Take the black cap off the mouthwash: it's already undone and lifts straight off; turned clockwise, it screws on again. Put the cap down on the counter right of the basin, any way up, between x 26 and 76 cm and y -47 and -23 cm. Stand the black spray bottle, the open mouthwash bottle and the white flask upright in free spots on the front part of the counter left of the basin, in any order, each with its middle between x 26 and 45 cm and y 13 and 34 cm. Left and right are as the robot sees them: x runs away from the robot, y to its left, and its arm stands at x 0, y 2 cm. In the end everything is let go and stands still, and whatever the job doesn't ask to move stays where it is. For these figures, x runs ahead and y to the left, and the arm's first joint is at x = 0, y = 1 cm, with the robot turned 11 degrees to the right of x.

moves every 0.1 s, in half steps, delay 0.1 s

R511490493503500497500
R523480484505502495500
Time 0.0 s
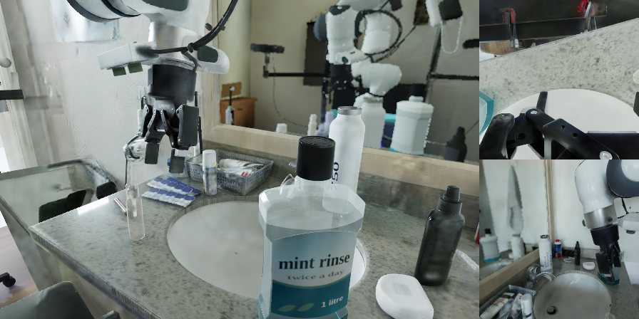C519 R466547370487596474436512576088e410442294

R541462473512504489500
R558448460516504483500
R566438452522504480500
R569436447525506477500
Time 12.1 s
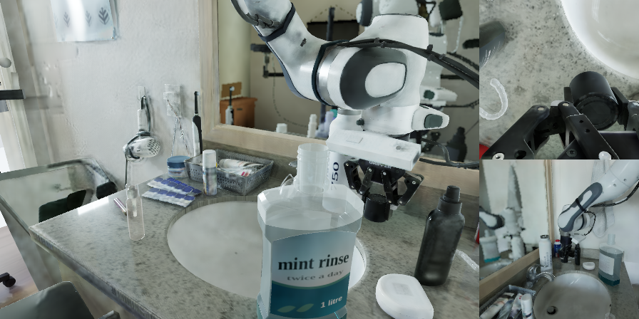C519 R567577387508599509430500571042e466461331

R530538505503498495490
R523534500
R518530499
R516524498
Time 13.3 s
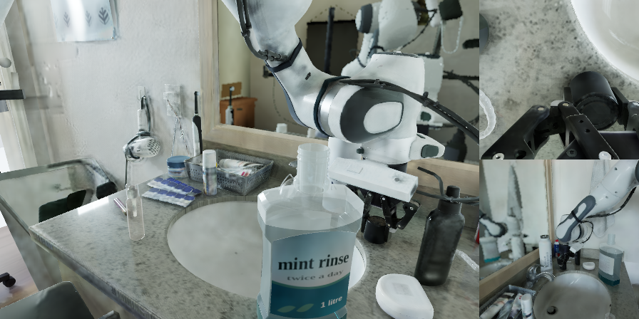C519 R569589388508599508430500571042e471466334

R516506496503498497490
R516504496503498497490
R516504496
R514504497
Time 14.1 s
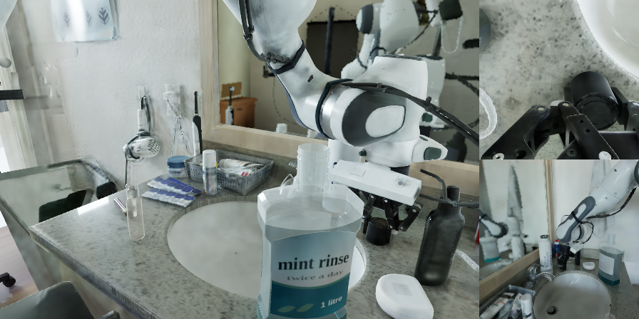C519 R570589388509599510429499571042e472467334

R503504497
R503504497
R503502497500500498530
R503502497500500498530
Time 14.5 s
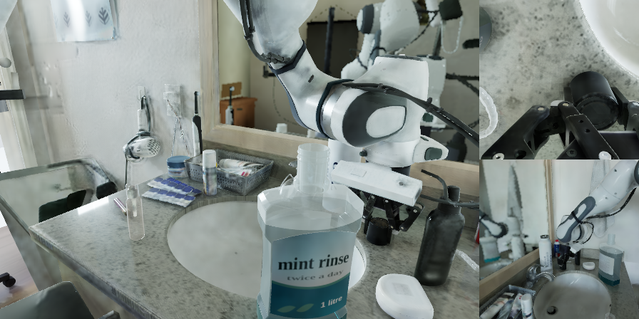C519 R570589388509599510429499571042e472467334

R503502497500500498530
R501502498500500498523
R498498500500498500514
R496496501500498500505
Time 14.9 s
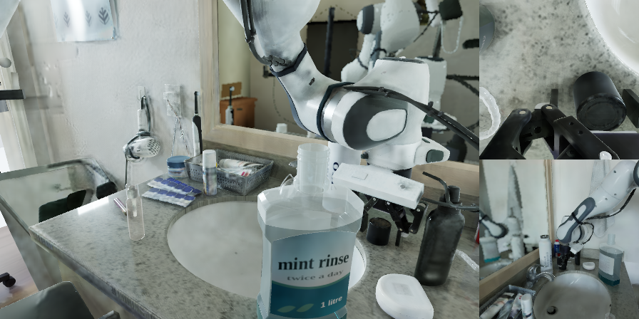C519 R571590387510599510429500570073e473468334

R496494501
R496494501
R496494501
R496496501
R496496499
R496496499
R496496499
R498496499
R497496497
R495498497
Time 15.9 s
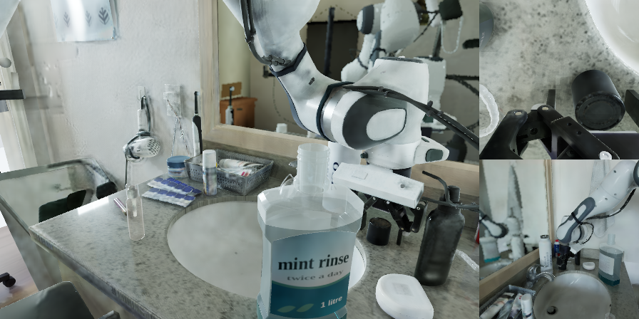C519 R571589388510599510429500570072e473467334

R495500497
R495500497
R495500497
R495500497
R495500497
R495500497
R495500497
R497500497
R498480499
R500460498
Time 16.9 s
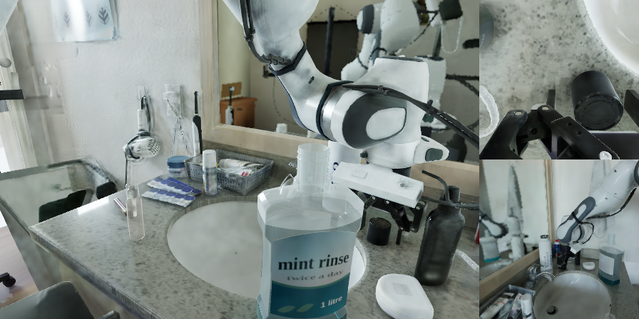C519 R570589388510599510429500570072e472466333

R500420500500502500515
R502388500500504500515
R505364497498510499513
R511354495498516499500
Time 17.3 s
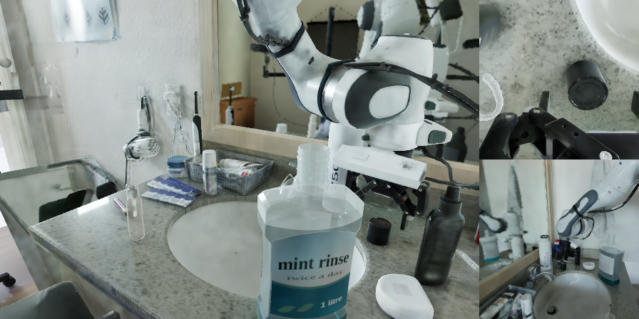C519 R570576388509599511429498570088e468462331

R517356487497524497500
R522362480495528497500
R524390465496528499500
R526416454496526499500
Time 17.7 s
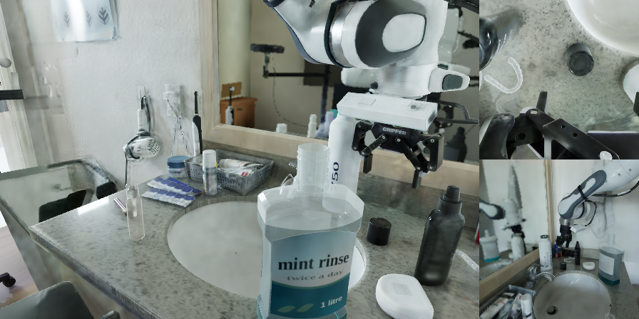C519 R570554385510599511436498577088e462456326

R526444440496524499500
R528462431495522497500
R528476423495520497500
R526484423496518499500
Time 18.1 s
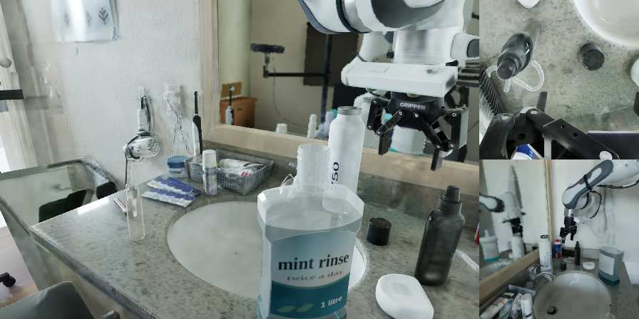C519 R573546375511599509443498582088e459453322

R518492440498514499500
R513498447498512499500
R511500456498508499500
R511502460498506499500
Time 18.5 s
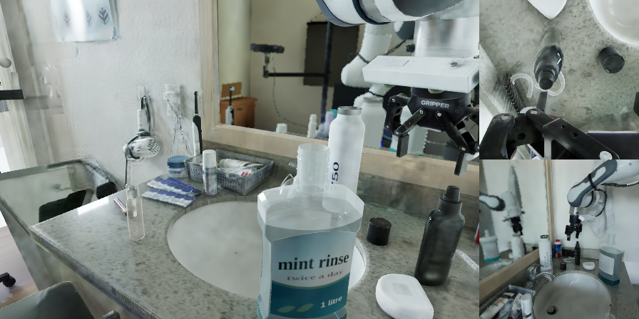C519 R575545366511599508448498585088e459452320

R512502472
R512502474
R511502477
R513500476
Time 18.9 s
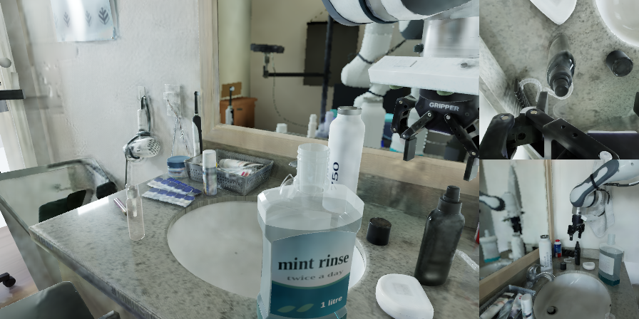C519 R576545363511599508449498586088e458451319

R511500479
R513500478
R511500479
R512500481
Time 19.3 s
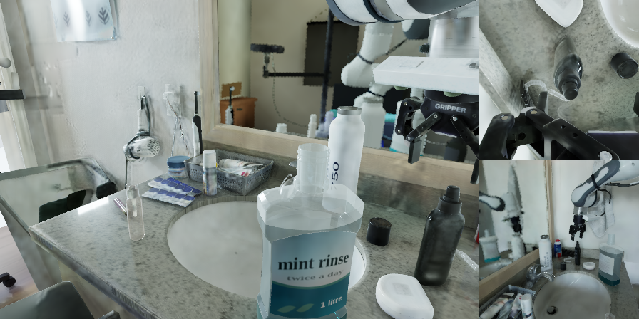C519 R576545360511599508449499586088e458451318

R511500485
R510500491
R509500496
R510502498
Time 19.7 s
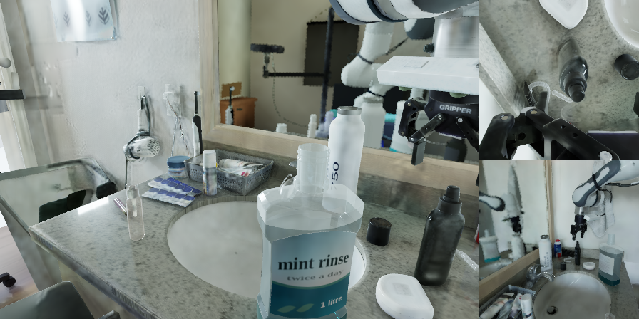C519 R576545358511599508449499586088e458451317

R510502498
R510502498
R508502500
R508502500
R506502500
R504502501
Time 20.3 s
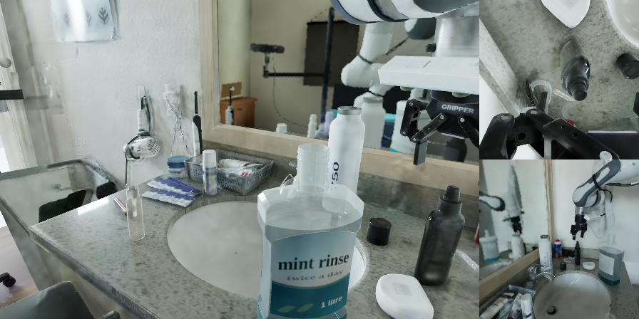C519 R577545358511599508449499586088e458451317

R504504501
R502504501
R502504501
R502504501
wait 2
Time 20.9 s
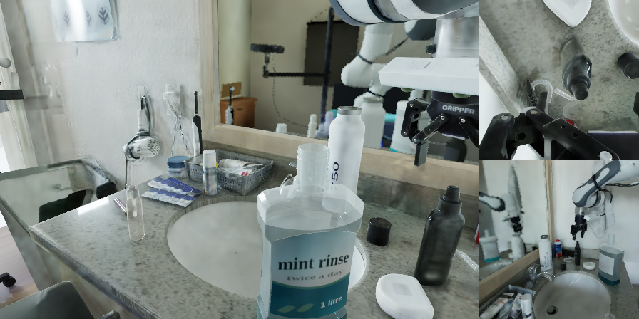C519 R577545358512599507449500586088e458451317

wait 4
R504504499
R506512499
R508528498
R511542495
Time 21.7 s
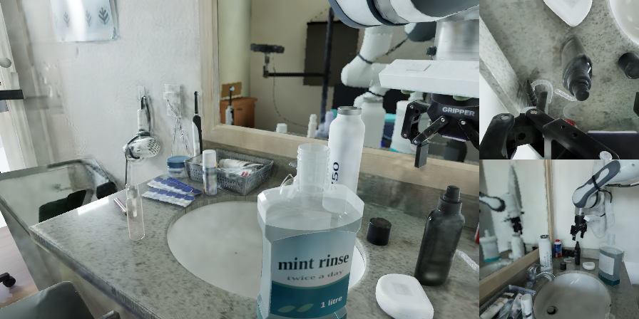C519 R578546358512599507449500586088e459452318

R509546496
R507546496
R506542499
R504536499
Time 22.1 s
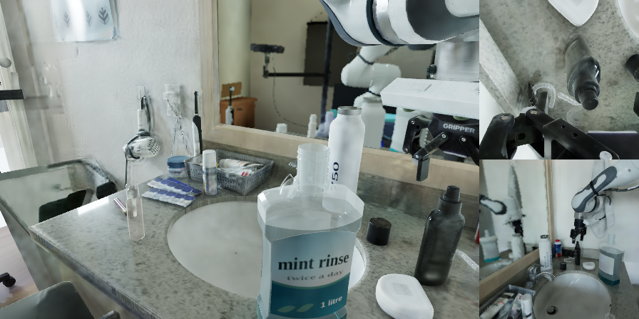C519 R579553357512599506449501586088e462453319

R502530500
R500526500
R498516500
R496508501
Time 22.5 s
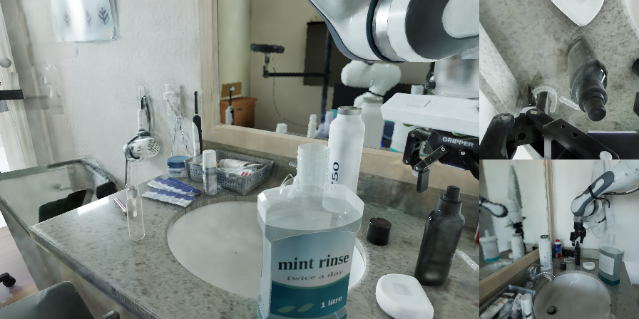C519 R580557357512599505449502586088e463455320

R496504501504500501460
R496500501504500501460
R496500501504500501460
R494500501504500501460
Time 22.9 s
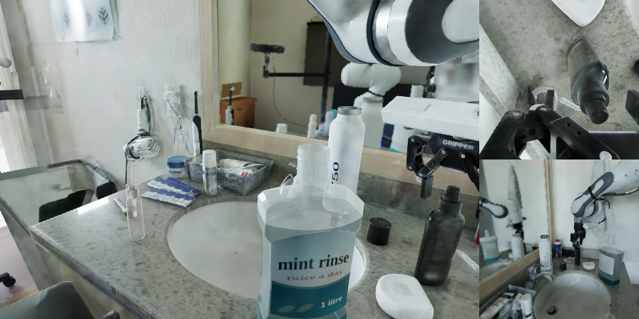C519 R580557357512599506449501586066e464455320

R494500501504500501460
R494498501502500500460
R496498501500500500460
R496496501500500500463
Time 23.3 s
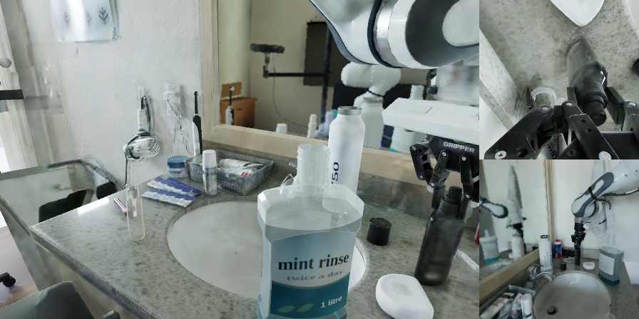C519 R580558358512599507449500586034e464455320

R496496499500500500466
R496496499500500500466
R498496499500500500467
hold
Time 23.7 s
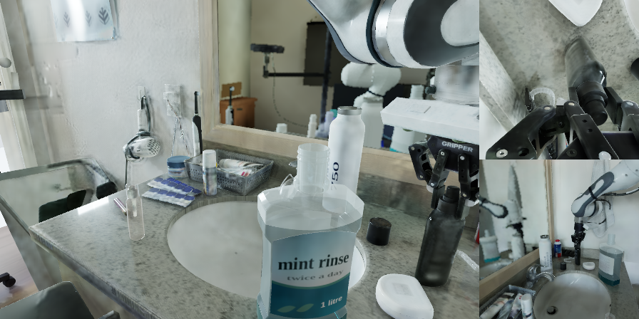C519 R580558358512599507449500586033e463455320

hold
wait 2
R500488500
R500478500
R500460500
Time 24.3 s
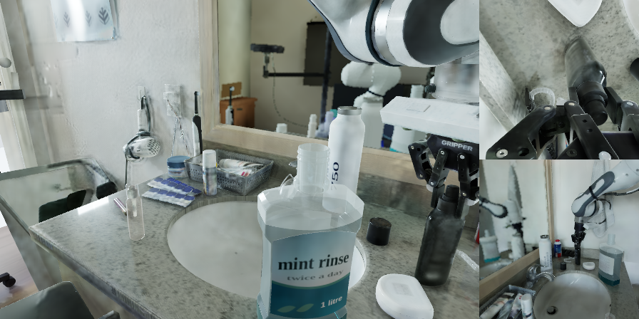C519 R580557358512599508449500586033e463454320

R500446498
R498434499
R500428498
R503446497
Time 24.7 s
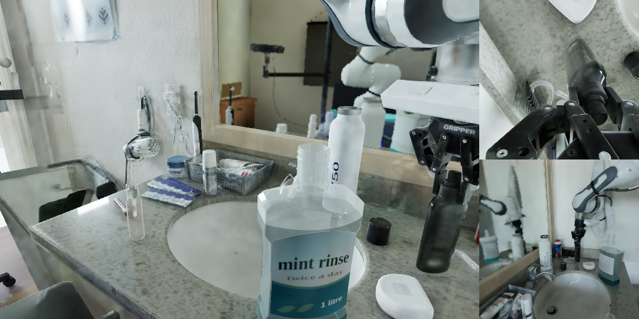C519 R579549358513599509449499586033e460452318

R505468495
R507490494495502503490
R507500494493502504490
R509502494493502504490
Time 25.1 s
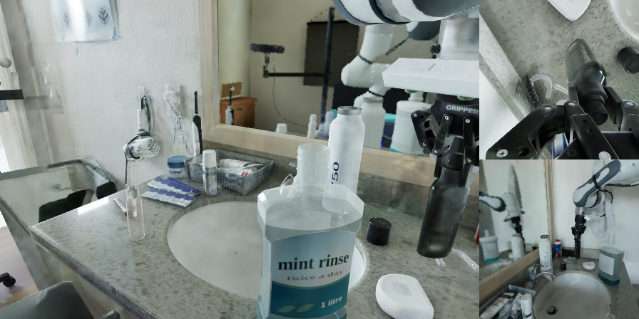C519 R579545358513599510449498586033e459451317

R509502496494502501490
R512500497
R512502499
R510504499
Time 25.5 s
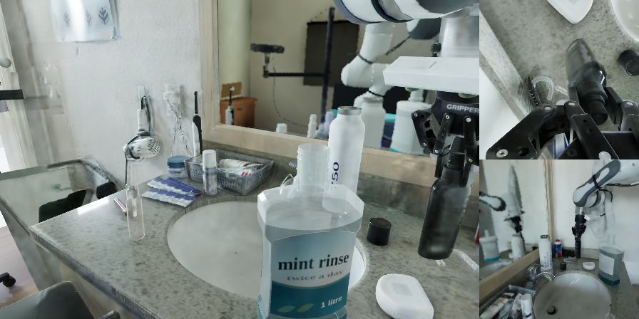C519 R579544357512599508449499586033e459452317

R508504500
R504504499
R502500500
hold
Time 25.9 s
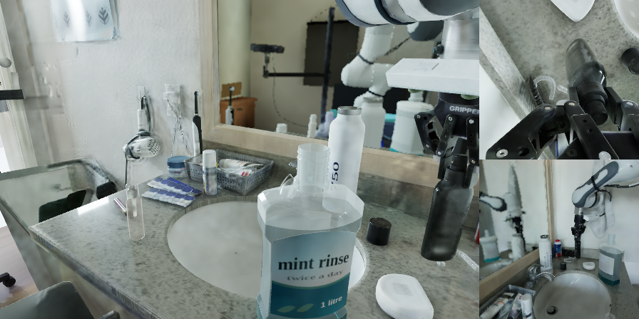C519 R580545358512599507450500586033e460452318

hold
hold
hold
R496500501
R496500501
R496500501
R496500501
R496500501
R496500501
R496500501
R496500501
R496500499
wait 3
R483500504
R468500512500498500490
R442500523500494500490
R423500532500492500490
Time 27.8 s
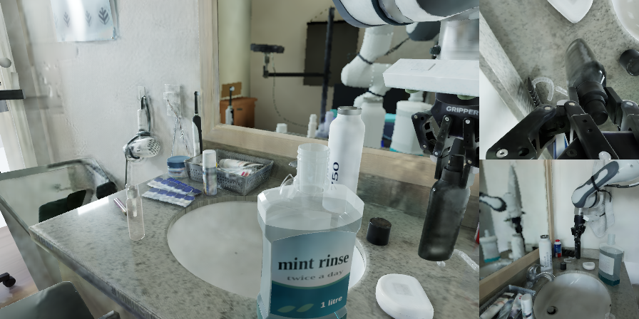C519 R577545359511599507449500586033e458451318

R412498535500492498490
R406496536501490498490
R406496536503490495490
R406496534503488495490
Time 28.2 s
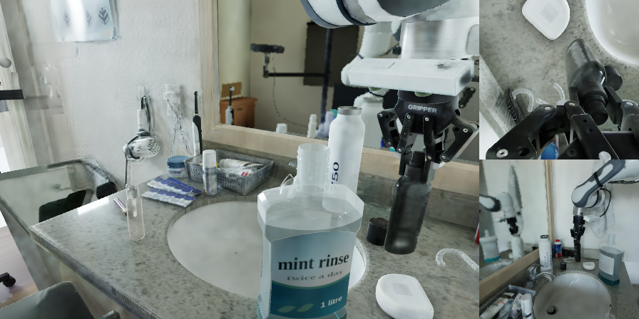C519 R564546365509599507444499583033e452448316

R407498534503488495490
R407498534503488495490
R409496533502488493490
R409496533502486493490
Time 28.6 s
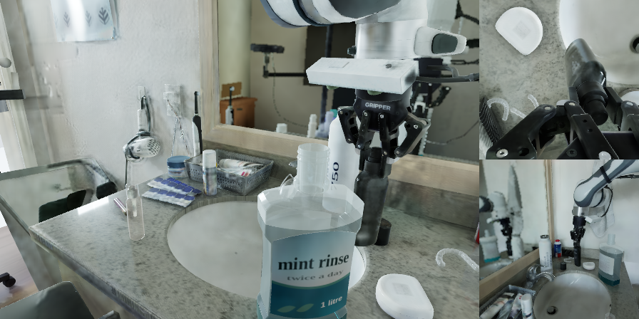C519 R551546370508599508439499579033e444445313

R409494533502486493490
R411494533502486493490
R411492533502484493490
R414492534502484493490
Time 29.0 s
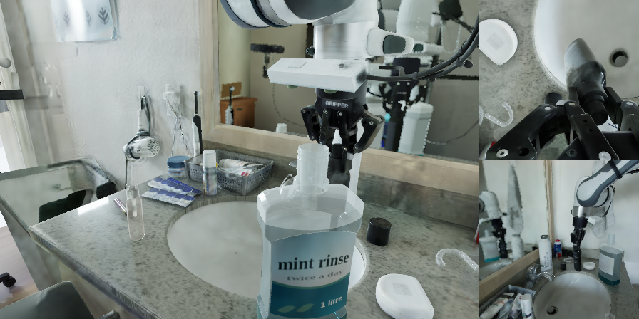C519 R537546376508599508432499574033e436442309

R414492534503484495490
R416492534503484495490
R416492534502484493490
R416492534502484493490
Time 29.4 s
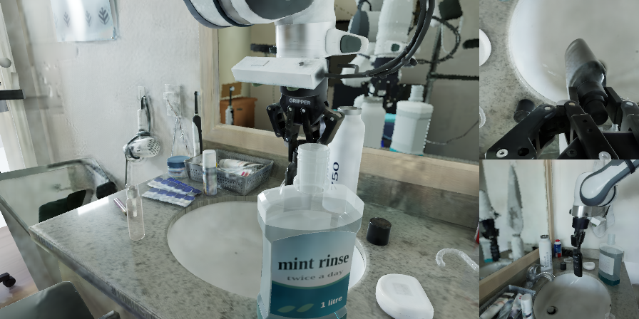C519 R523546381507599509426499567033e430441305

R416492536504484493490
R416492536504484493490
R416492536505484495490
R416492536505484495490
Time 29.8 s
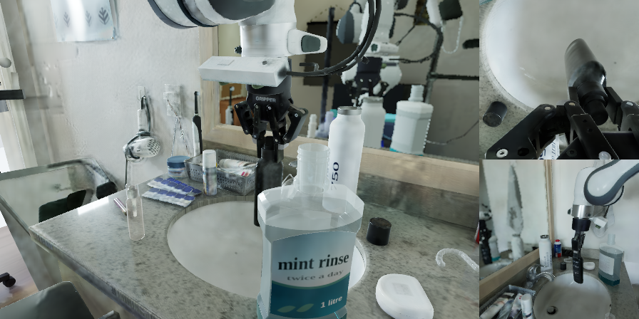C519 R509545386506599509420499560033e424441302

R417492538505484495490
R415492538505486495490
R415492540505486497490
R416490542505486497490
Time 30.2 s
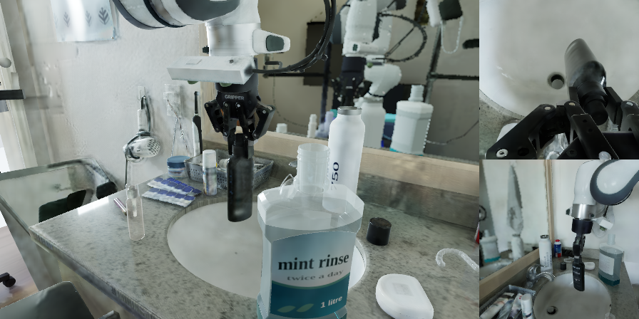C519 R496545391506599509415501553033e420441298

R416490542508486498490
R414490543508488498490
R412490543506488500490
R412490543506488499490
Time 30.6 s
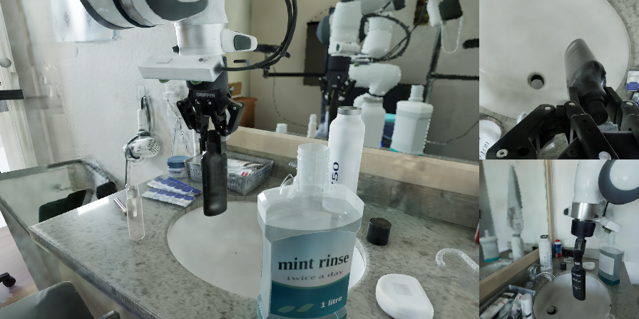C519 R483545397506599510411501545033e416441296

R412492543506488500490
R410492544506490500490
R410492544506490500490
R412494543506492500490
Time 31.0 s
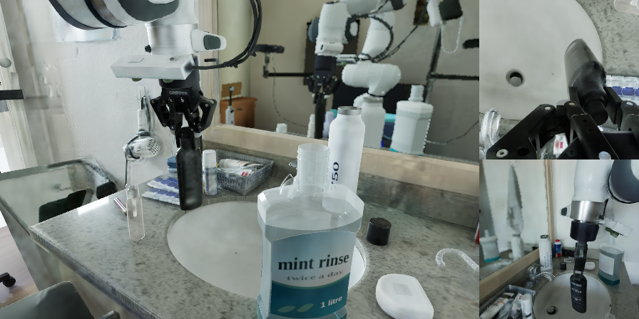C519 R470545402506599511408501539033e414441294

R412498543506492500490
R412500543506492500490
R416512542506494500490
R425518540506498500490
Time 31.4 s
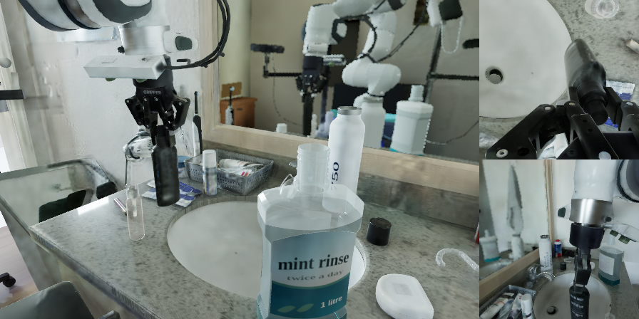C519 R456545407505599511406501534033e413441294

R445520535506500500490
R464524530505500503490
R480528526505502503490
R490534525505502503490
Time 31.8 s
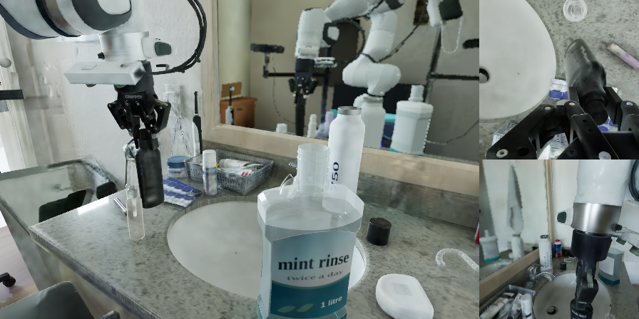C519 R449548409506599511405502533033e413441295

R494536524505502503490
R495530522505502503490
R497526521505502503490
R497522521507502502490
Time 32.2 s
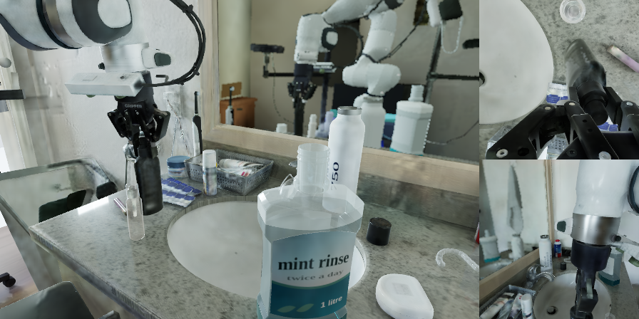C519 R449553409505599511405502533033e414441297

R497520521507502502490
R497518519507502502490
R497518519
R497516519
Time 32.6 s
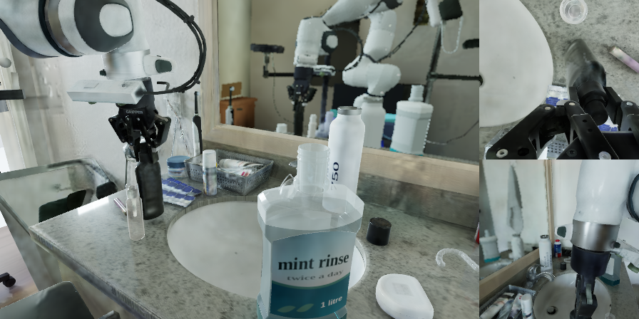C519 R449556409505599511406501533033e414441298

R495514520
R495510522
R495506522
R497504521
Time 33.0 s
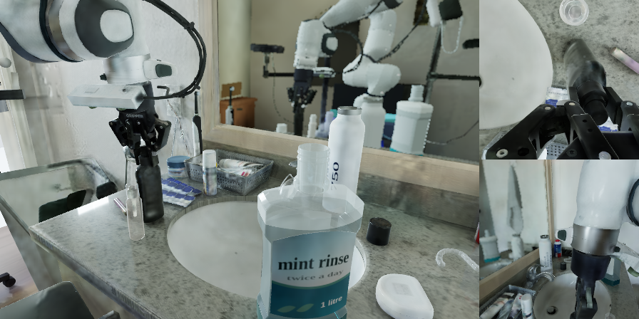C519 R449557409505599511405501533033e415441299

R497502519
R497502519
R498502517
R501502512
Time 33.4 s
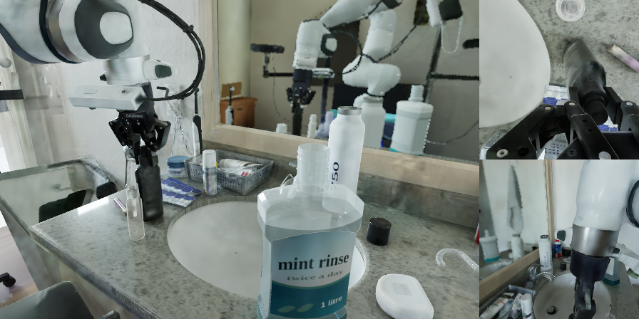C519 R448557411505599513406500533032e415441299

R504500507
R505498503
R505498503
R503498503
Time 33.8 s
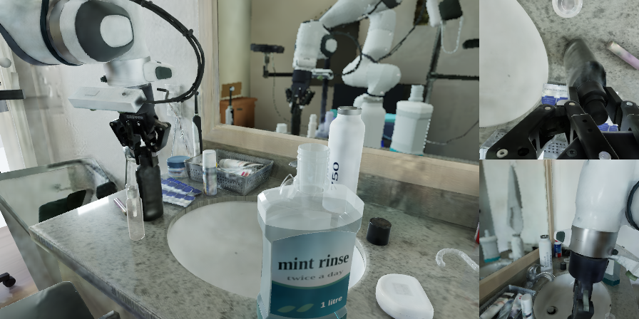C519 R448558411505599514406500534032e415441300

R500498502
hold
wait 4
R500498500498500500528
R500498500498500500528
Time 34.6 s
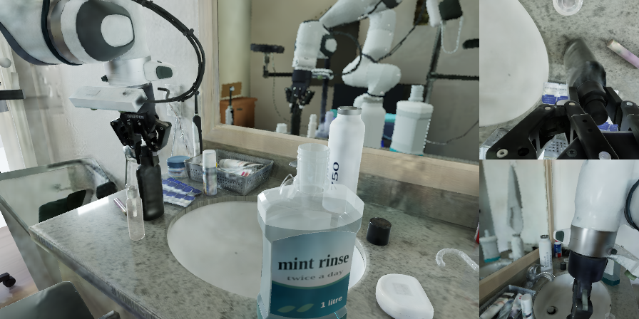C519 R449558412505599514406500534032e415441300

R500498498498500500528
R499500496498500500521
R500504494498500500511
R500504494
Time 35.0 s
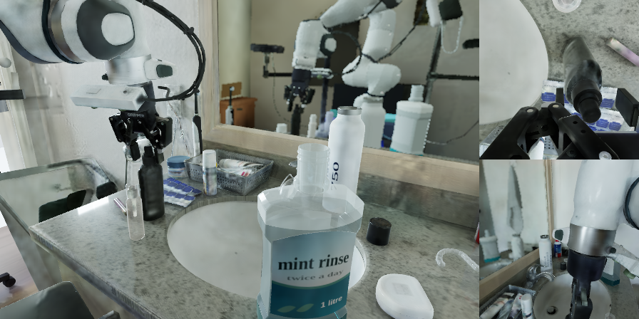C519 R449557412505599514406499534060e415441301

R500504494
R501502496
hold
R500480498
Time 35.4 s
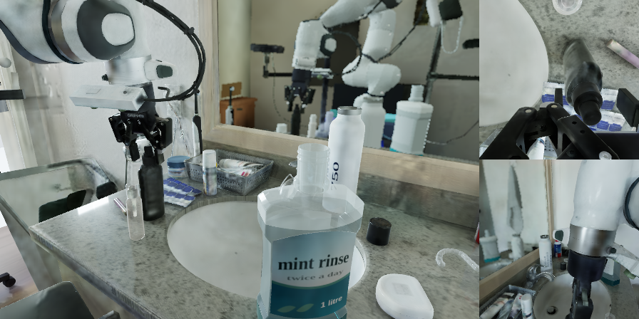C519 R449557412504599514406500534060e415441300

R500458498
R511418487500502498528
R521384476501504498528
R537384458501508498525
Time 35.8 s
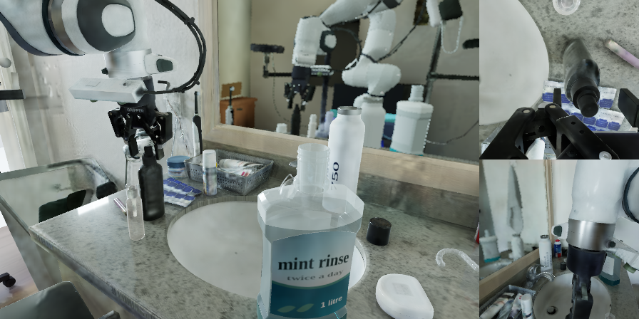C519 R449551411504599512406500535071e413441297

R546398445504512499516
R551424433504514499507
R555444430504518499500
R554456427502520500500
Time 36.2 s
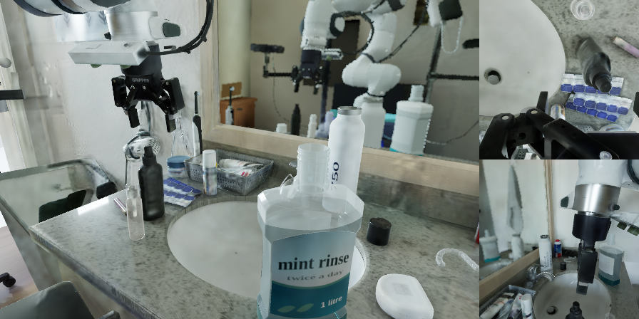C519 R457537404505599512409500542087e409443289

R555466424502520500500
R556472420501522498500
R558476419501524498500
R559480417501526496500
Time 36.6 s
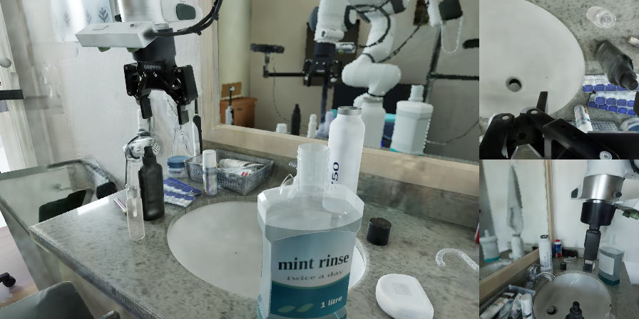C519 R466532395505599511414498552087e405444284

R561482416501528496500
R563486414500530494500
R563488414500532494500
R563490416500532494500
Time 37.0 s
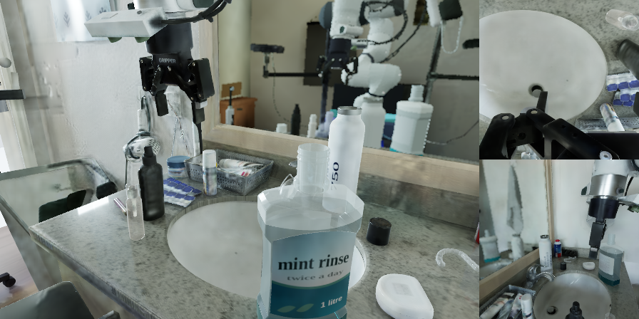C519 R475530384507599511422498563087e401446281

R561490416501532496500
R561490416501532496500
R561490416499534496500
R560490419499534496500
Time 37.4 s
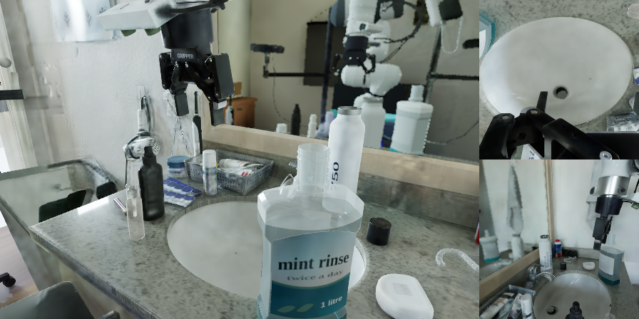C519 R485528373508599510432498574087e398447280

R560490419499532496500
R560490421499530496500
R560488421499530496500
R563486422499530496500
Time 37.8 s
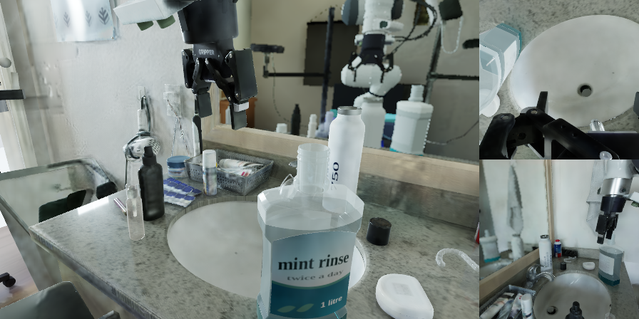C519 R495527362510599509444498583087e396448280

R563484424499528496500
R564484426499526496500
R566484426497526497500
R566486427497524497500
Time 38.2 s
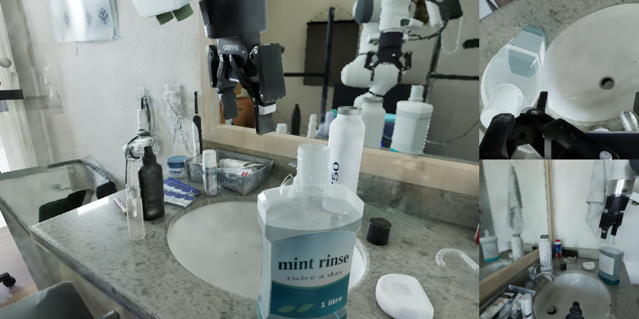C519 R504525351512599508455498589087e395448281

R564488434498520499500
R552492452498516499500
R545494460496512499500
R541496465496508499500
